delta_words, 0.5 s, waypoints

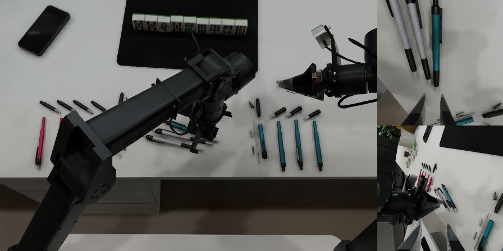R 202 675 357, -87 47 15, 50 82 29, 29. L 44 781 308, 1 100 0, 37 -1 93, 15. Camera 850, 0 93 37, 100 0 0

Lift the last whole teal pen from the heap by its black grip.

R right 0 tipaway 0 open 1 L right 2 down 55 away 4 tipaway 0 close 1
